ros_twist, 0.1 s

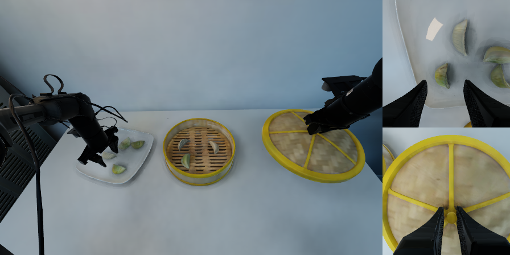R 333 -316 194, 31 4 -95, 10 -100 -1, 18. L 341 314 75, -2 0 -100, 91 -41 -2, 52. Camera 17 15 549, 69 3 -73, -1 -100 -4

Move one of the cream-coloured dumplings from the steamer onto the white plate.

right_twist: {linear: {x: 0.000, y: 0.000, z: 0.000}, angular: {x: 0.00, y: 0.00, z: 0.00}}
right_gripper: {position: 0.000}
left_twist: {linear: {x: -0.024, y: -0.021, z: 0.006}, angular: {x: 0.00, y: 0.02, z: -0.03}}
left_gripper: {position: 0.052}
